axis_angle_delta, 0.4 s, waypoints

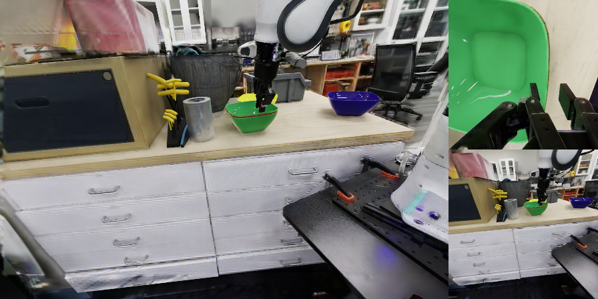R 452 191 123, 29 -7 -96, -93 21 -30, 28. Camera -96 573 308, 82 -33 -47, -42 -91 -8

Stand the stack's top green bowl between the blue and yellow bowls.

position: 0.4 0.0 -1.7; rotation: 0.92 0.40 -0.07 0.4; gripper: 2.8
